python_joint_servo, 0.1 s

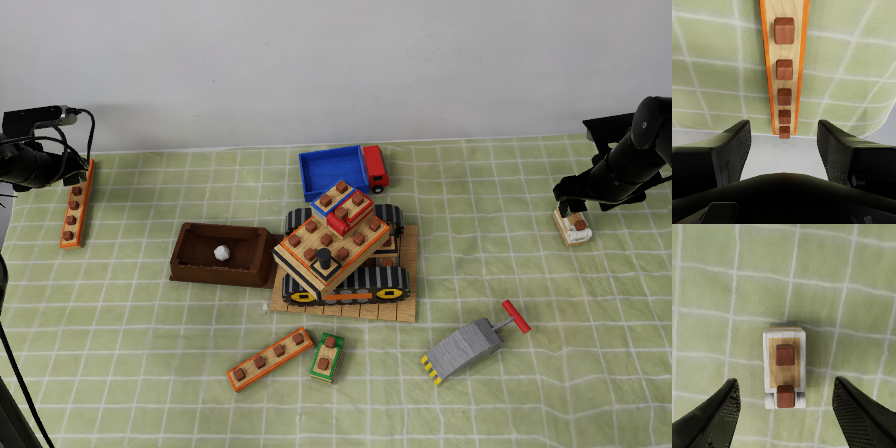R joints -8 119 -90 2 55 -14, 447 -347 72, 17 2 -98, 16 -99 0, 57. L joints 27 134 -109 -15 43 25, 533 509 66, 49 7 -87, -14 99 0, 54. Camera 13 -3 711, 54 5 -84, 1 -100 -5
right.servo_j([-0.143, 2.071, -1.570, 0.040, 0.953, -0.241])
right.gripper.move(0.057)
left.servo_j([0.472, 2.338, -1.907, -0.263, 0.742, 0.437])
left.gripper.move(0.054)

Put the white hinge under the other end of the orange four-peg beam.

right.servo_j([-0.141, 2.092, -1.559, 0.040, 0.919, -0.241])
left.gripper.move(0.055)
